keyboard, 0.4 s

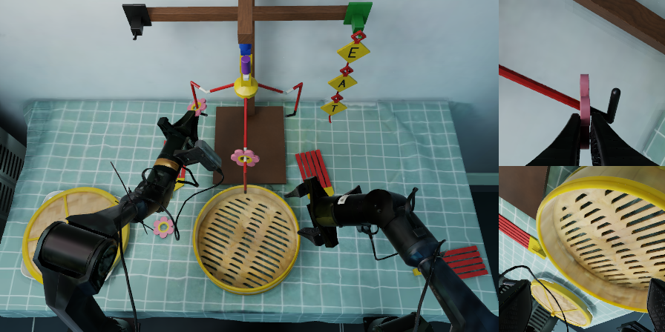R 93 764 239, -58 79 21, 31 45 -84, 77. L -147 756 475, 30 5 95, 44 88 -19, 6. Camera 949, -1 91 41, 100 1 0

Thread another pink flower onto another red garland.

L> d6 r9 s3 i7 e7 j12 x6
